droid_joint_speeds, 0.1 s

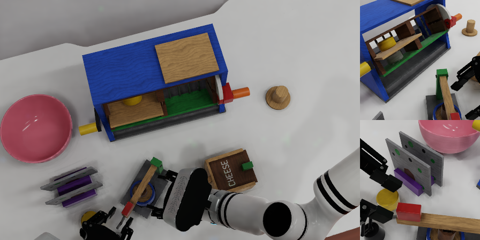R joints 65 105 -3 91 -3 -42 -83, 302 70 67, 40 52 -75, 79 -61 1, 57. L joints 0 -69 -31 -106 48 1 93, 271 153 118, 52 -57 -64, -74 -67 0, 33. Camera 179 64 947, 28 -9 -96, -30 -95 0

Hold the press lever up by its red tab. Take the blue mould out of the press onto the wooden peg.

[0.00, 0.06, 0.00, -0.05, 0.00, 0.00, 0.00, 0.06, -0.06, 0.03, 0.07, -0.04, -0.05, 0.09, 0.03, 0.48]
